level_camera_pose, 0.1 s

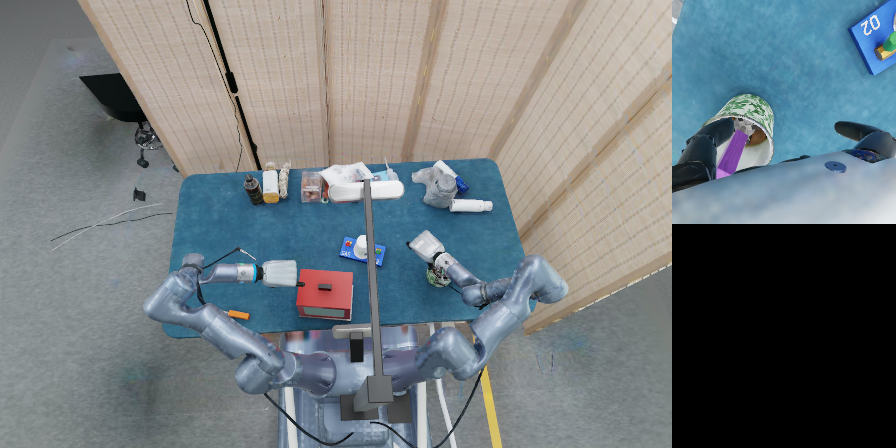R 277 1234 503, 0 100 0, -62 0 79, 87, tips -6 76 140, -14 147 148, -20 78 90, -37 79 82, -54 81 72. L -179 1190 393, 5 100 -5, 100 -5 1, 80, tips 4 78 141, 18 144 152, 19 79 82, 36 83 73, 54 83 67. Camera 1397, -1 89 46, 100 2 0
R569808376500600500438500579087t500500500i500500500m500500500r500500500l500500500 L455797348505600495600495501080t500500500i500500500m500500500r500500500l500500500

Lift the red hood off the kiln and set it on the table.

R569808376500600500438500579084 L457797348502600495600498496077
